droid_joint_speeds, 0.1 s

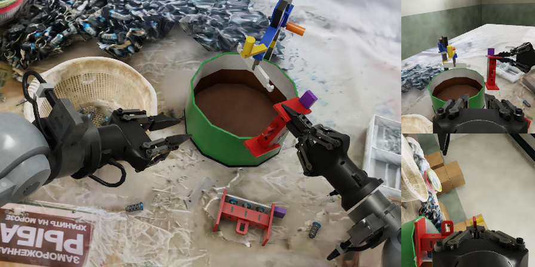R joints -38 18 -35 131 -12 -19 31, 467 -75 243, 84 53 7, 13 -34 93, 5. L joints 92 14 -47 -126 -80 6 15, 422 102 246, 46 -78 -42, -86 -50 -2, 31. Camera 9 197 851, 55 -17 -82, -9 -99 14

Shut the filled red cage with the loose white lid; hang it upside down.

[-0.21, 0.04, 0.24, 0.03, 1.62, 1.13, 0.14, 1.00, 0.00, 0.00, 0.00, 0.00, 0.00, 0.00, 0.00, 0.64]
